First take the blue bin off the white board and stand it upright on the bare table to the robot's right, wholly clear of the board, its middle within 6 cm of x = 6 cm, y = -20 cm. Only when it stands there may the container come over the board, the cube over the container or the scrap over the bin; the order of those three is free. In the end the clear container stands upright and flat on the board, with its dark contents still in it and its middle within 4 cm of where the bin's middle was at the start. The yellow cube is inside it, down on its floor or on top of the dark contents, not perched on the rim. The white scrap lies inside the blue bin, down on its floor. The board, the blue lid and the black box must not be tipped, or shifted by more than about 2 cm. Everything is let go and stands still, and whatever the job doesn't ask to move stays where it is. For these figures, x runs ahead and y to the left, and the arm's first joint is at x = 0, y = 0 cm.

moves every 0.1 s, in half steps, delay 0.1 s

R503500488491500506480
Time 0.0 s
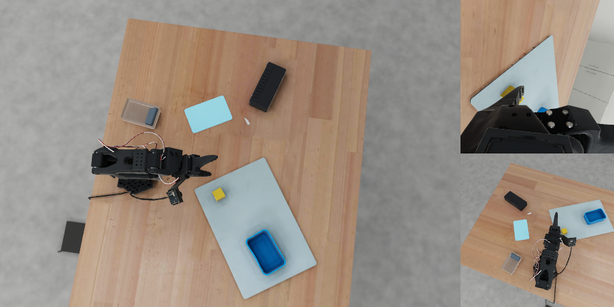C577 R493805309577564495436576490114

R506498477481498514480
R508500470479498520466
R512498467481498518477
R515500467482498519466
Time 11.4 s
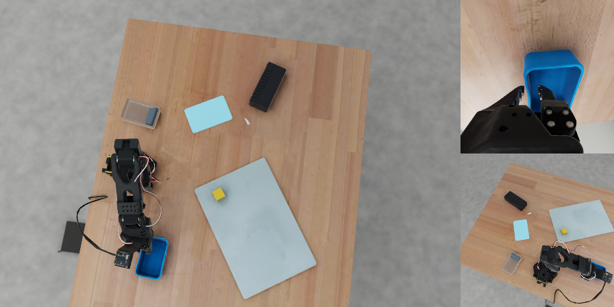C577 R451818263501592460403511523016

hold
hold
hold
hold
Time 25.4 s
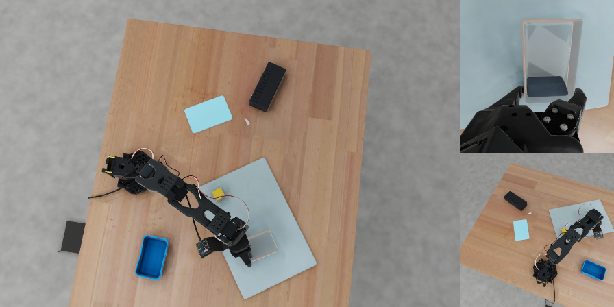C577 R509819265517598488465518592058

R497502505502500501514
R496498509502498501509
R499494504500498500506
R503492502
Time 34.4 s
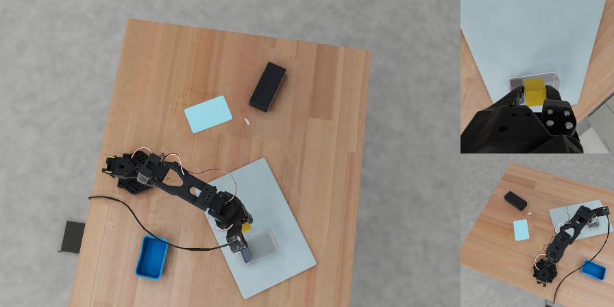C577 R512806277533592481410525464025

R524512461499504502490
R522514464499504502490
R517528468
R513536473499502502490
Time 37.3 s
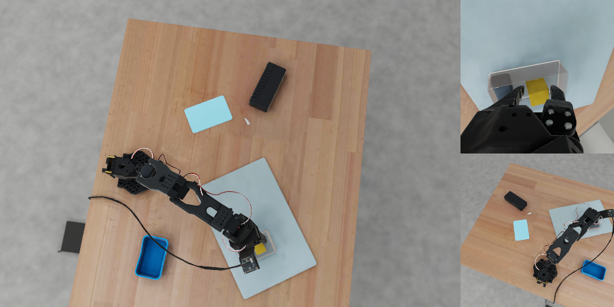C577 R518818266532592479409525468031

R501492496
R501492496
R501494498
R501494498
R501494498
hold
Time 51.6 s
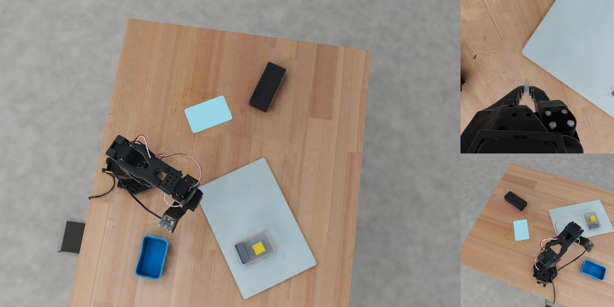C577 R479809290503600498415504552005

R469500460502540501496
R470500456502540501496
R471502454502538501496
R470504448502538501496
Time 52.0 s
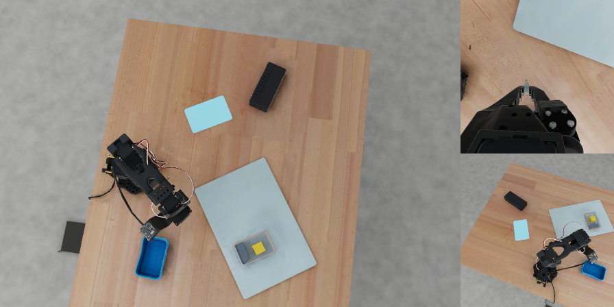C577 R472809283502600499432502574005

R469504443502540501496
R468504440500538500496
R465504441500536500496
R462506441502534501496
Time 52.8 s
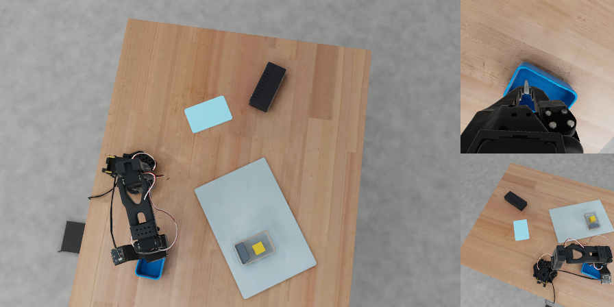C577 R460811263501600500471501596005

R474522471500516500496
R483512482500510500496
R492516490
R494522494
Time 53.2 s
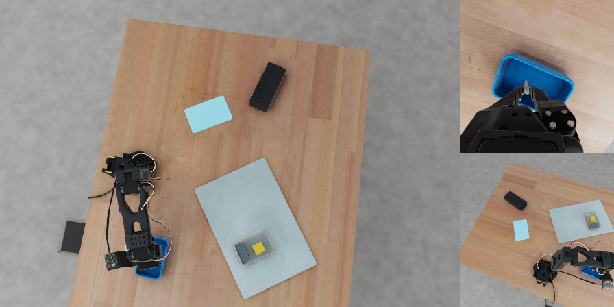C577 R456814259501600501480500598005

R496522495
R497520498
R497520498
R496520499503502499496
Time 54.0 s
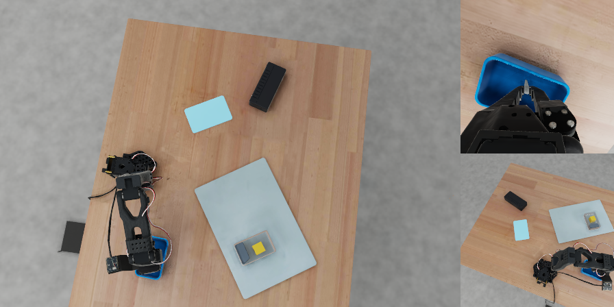C577 R456819256501600497482503598005

R498506503
R498506503
R498506503
R499506502
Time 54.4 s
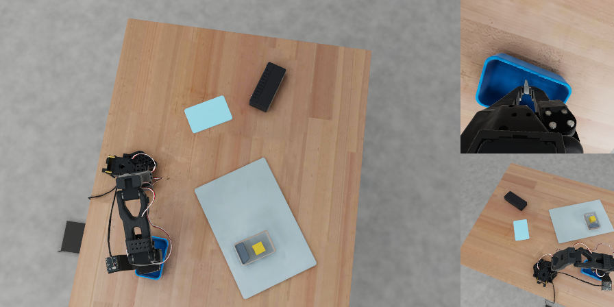C577 R456819256501600498482502598005

R497504501
R497502501
hold
hold
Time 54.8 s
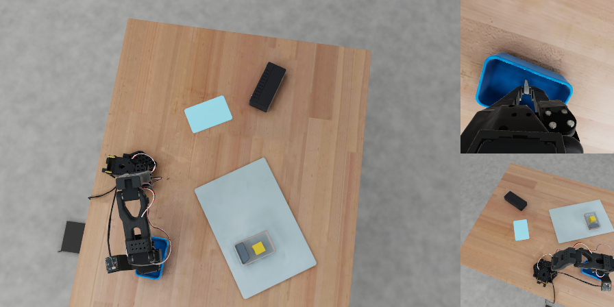C577 R455820257501600499482502598005

hold
R501498503500500500514
R501496503500500500507
R501478503500500500505
R500460500
R501442496
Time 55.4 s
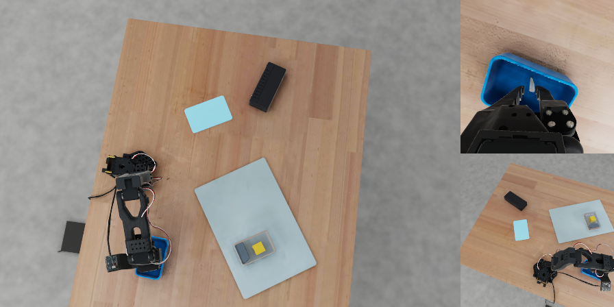C577 R455819259501600503482497598013

R500432493493500500500
R509432497489496498505
R521436502487490498505
R534446511485482497518
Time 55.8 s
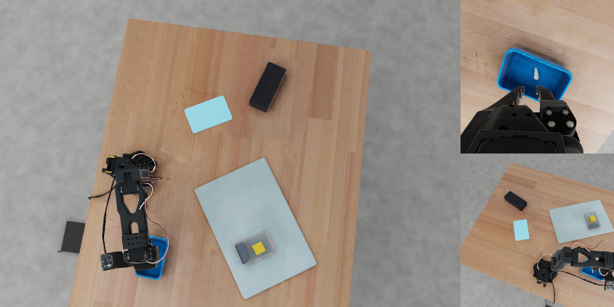C577 R455808259501600502482498598015

R545456516481474497516
R538470516483478496523
R524482514489486498516
R515490513494490498510
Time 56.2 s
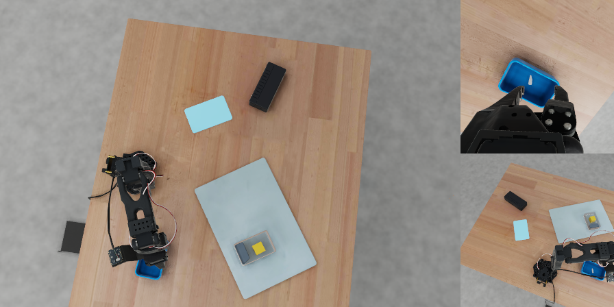C577 R462801261503600491469510595039

R515490510494490498500
R513490509494492498500
R514490507492492497500
R516490508492492497500
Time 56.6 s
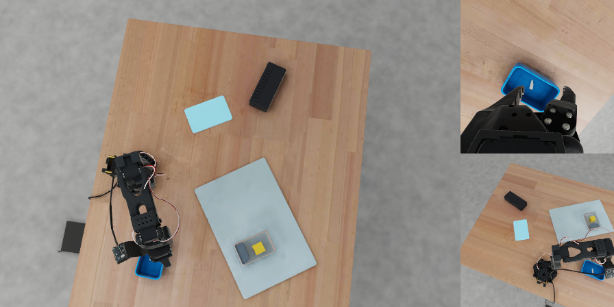C577 R464800263504599489464511593045

R510492507494494498500
R505494503
R503494499
R503494499
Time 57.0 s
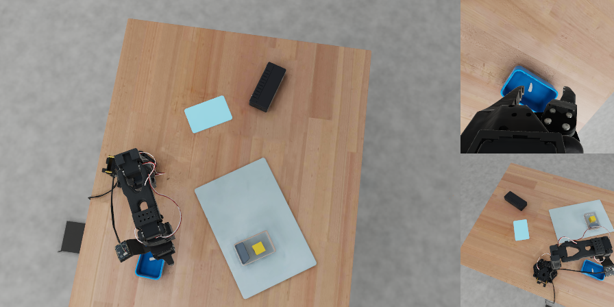C577 R466799264505599488461513591045

R503494499
R502496501
R503496499
hold
hold
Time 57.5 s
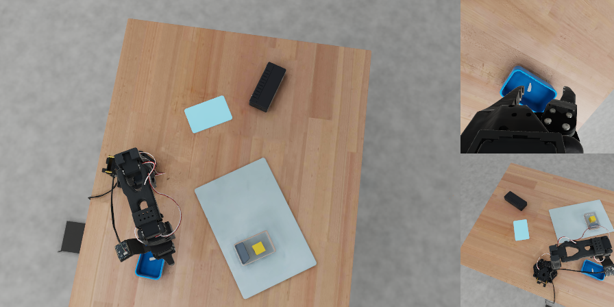C577 R466799264506599487461514591045

hold
hold
hold
hold
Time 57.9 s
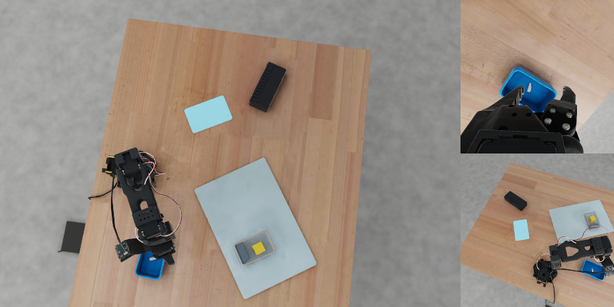C577 R466799264506599487461514591045

hold
hold
hold
hold
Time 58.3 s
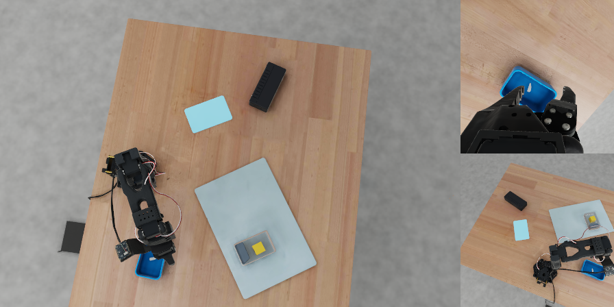C577 R466799264506599487461514591045

hold
hold
hold
hold
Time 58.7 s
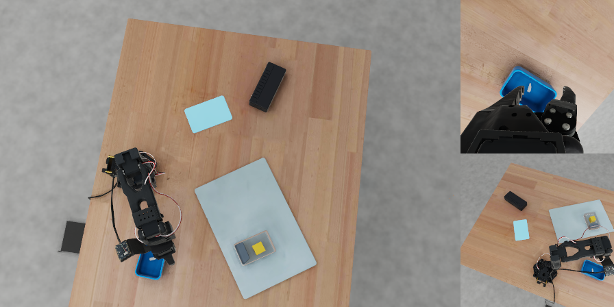C577 R466799264506599487461514591045

done
